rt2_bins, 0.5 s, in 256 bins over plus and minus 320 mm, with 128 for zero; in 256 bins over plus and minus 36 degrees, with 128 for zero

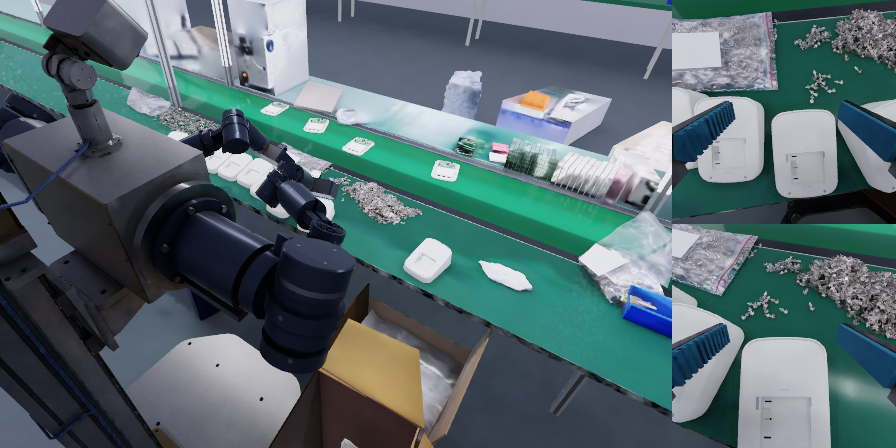R 599 34 80, 68 20 -71, 27 -96 -1, 92. L 605 175 110, 57 -8 -82, -13 -99 0, 92. Camera -248 -624 856, 62 44 -65, 58 -82 0

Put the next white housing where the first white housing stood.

0 123 122 137 128 128 128 0 128 128 128 128 128 128 0
